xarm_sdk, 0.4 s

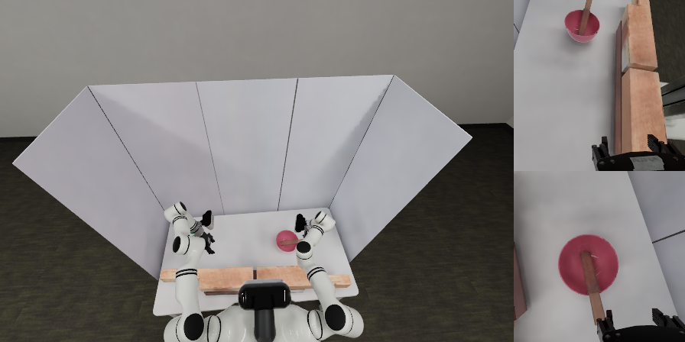R 498 -297 207, 31 4 -95, 93 -23 29, 64. L 390 245 289, -14 -35 -92, -98 -8 18, 64. Camera -77 34 1421, 66 -4 -75, -5 -100 1
right.set_servo_cartesian([498.0, -296.8, 207.4, 162.9, -6.3, 78.0])
right.set_gripper_position(850)
left.set_servo_cartesian([390.1, 245.0, 289.5, 168.7, -19.6, -81.3])
left.set_gripper_position(850)

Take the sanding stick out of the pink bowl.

right.set_servo_cartesian([458.9, -302.1, 187.3, 167.7, -1.9, 86.6])
left.set_servo_cartesian([389.9, 245.1, 289.5, 168.7, -19.6, -81.2])
